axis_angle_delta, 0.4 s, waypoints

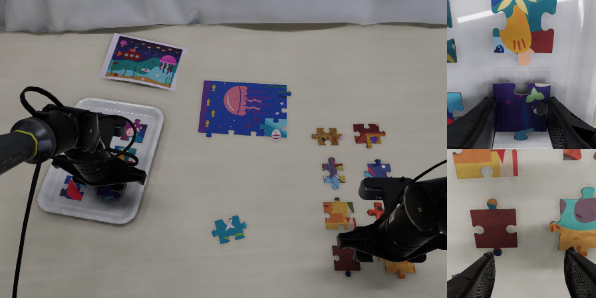R 178 -255 58, -4 2 -100, 1 -100 -2, 53. L 314 218 24, 3 -1 -100, -20 -98 1, 43. Camera 4 -1 754, 47 0 -88, 1 -100 0

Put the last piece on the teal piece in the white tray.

right gripper: 5.3
left position: -0.4 0.0 -1.0; rotation: -0.07 0.89 -0.45 0.8; gripper: 3.7
